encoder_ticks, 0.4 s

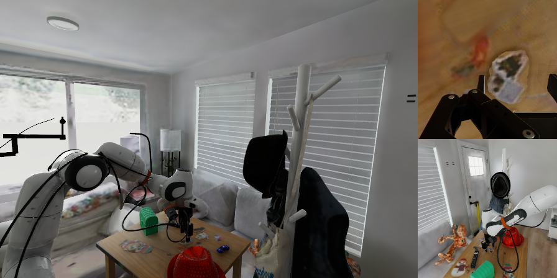R joints -1 10 2 -116 0 128 21, 593 3 26, 1 1 -100, 34 94 1, 76. Camera -38 -744 647, 72 69 -12, 69 -72 3
2034,2166,2073,731,2043,3508,2291,76

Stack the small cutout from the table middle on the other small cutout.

2030,2197,2068,747,2030,3511,2278,76
